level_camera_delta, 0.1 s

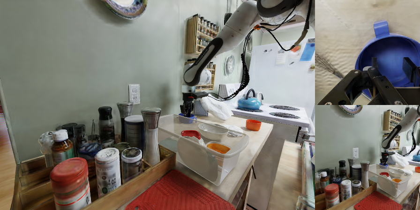R 208 250 833, 1 100 1, -74 1 -68, 43. Camera 288, 0 20 98, 100 -1 0

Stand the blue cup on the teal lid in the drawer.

R496508503500500500501
